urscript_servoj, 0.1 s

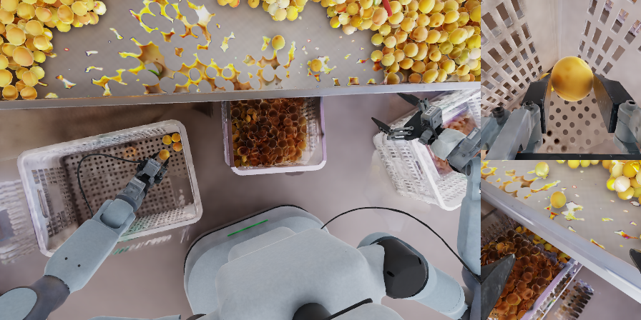R joints -133 51 109 123 51 -34 -51, 304 -447 531, 75 30 -59, 39 -92 3, 101. L joints -16 -26 109 -101 -64 -11 -1, 391 194 185, 43 -56 -71, -79 -61 0, 36. Camera 348 91 1318, -6 -13 -99, -34 -93 15
servoj([-2.3158, 0.8818, 1.9080, 2.1443, 0.8890, -0.5938, -0.8936]) # right
rq_move(0) # right
servoj([-0.2801, -0.4499, 1.9066, -1.7611, -1.1141, -0.1890, -0.0137]) # left
rq_move(165) # left

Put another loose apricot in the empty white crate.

servoj([-0.1967, -0.5265, 1.8970, -1.6568, -1.1341, -0.2450, -0.0197]) # left
rq_move(178) # left
